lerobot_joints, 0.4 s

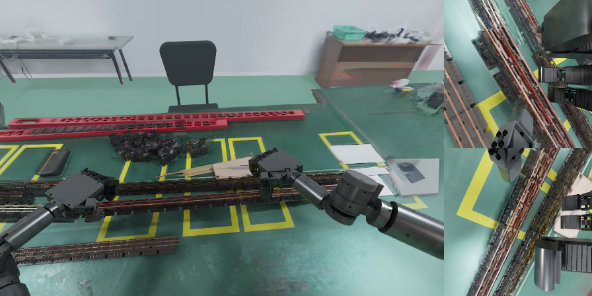R joints -66 75 -151 97 143 38 55, 537 -148 111, 0 5 -100, -100 4 1, 79, tips -59 -48 147, -82 -138 145, -58 -157 143, -6 -90 64. L joints -80 -99 -138 111 -79 -71 -87, 460 399 97, -5 1 -100, 100 8 -5, 32, tips -60 88 123, -65 136 125, -32 135 120, -11 105 32. Torso joints 16. Base. Camera 57 1 696, 75 0 -66, 0 -100 0
{"right_j1.pos": -66.3, "right_j2.pos": 75.4, "right_j3.pos": -151.4, "right_j4.pos": 96.9, "right_j5.pos": 143.5, "right_j6.pos": 37.8, "right_j7.pos": 55.0, "right_grip.pos": 64, "right_thumb_x.pos": -58.9, "right_thumb_y.pos": -48.2, "right_thumb_z.pos": 146.6, "right_index_x.pos": -81.8, "right_index_y.pos": -138.0, "right_index_z.pos": 145.1, "right_middle_x.pos": -57.6, "right_middle_y.pos": -156.8, "right_middle_z.pos": 142.8, "right_ring_x.pos": -5.6, "right_ring_y.pos": -90.0, "right_ring_z.pos": 64.2, "left_j1.pos": -79.7, "left_j2.pos": -99.1, "left_j3.pos": -138.5, "left_j4.pos": 111.1, "left_j5.pos": -79.0, "left_j6.pos": -70.6, "left_j7.pos": -87.3, "left_grip.pos": 24, "left_thumb_x.pos": -59.5, "left_thumb_y.pos": 88.3, "left_thumb_z.pos": 123.5, "left_index_x.pos": -64.6, "left_index_y.pos": 135.7, "left_index_z.pos": 124.7, "left_middle_x.pos": -31.6, "left_middle_y.pos": 134.7, "left_middle_z.pos": 120.3, "left_ring_x.pos": -11.1, "left_ring_y.pos": 105.1, "left_ring_z.pos": 32.4, "t1.pos": 16.4, "forward.pos": 0.0, "left.pos": 0.0, "turn_left.pos": 0.0}

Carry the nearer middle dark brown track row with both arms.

{"right_j1.pos": -66.8, "right_j2.pos": 76.0, "right_j3.pos": -151.4, "right_j4.pos": 96.6, "right_j5.pos": 142.6, "right_j6.pos": 37.9, "right_j7.pos": 55.0, "right_grip.pos": 65, "right_thumb_x.pos": -58.7, "right_thumb_y.pos": -48.7, "right_thumb_z.pos": 146.3, "right_index_x.pos": -81.7, "right_index_y.pos": -137.7, "right_index_z.pos": 145.1, "right_middle_x.pos": -57.5, "right_middle_y.pos": -156.6, "right_middle_z.pos": 142.7, "right_ring_x.pos": -5.6, "right_ring_y.pos": -90.0, "right_ring_z.pos": 63.9, "left_j1.pos": -79.8, "left_j2.pos": -99.1, "left_j3.pos": -138.5, "left_j4.pos": 111.3, "left_j5.pos": -79.0, "left_j6.pos": -70.7, "left_j7.pos": -87.4, "left_grip.pos": 0, "left_thumb_x.pos": -59.5, "left_thumb_y.pos": 88.2, "left_thumb_z.pos": 123.5, "left_index_x.pos": -64.5, "left_index_y.pos": 135.3, "left_index_z.pos": 124.6, "left_middle_x.pos": -31.9, "left_middle_y.pos": 135.6, "left_middle_z.pos": 120.7, "left_ring_x.pos": -11.2, "left_ring_y.pos": 105.1, "left_ring_z.pos": 32.2, "t1.pos": 16.4, "forward.pos": 0.0, "left.pos": 0.1, "turn_left.pos": 0.0}
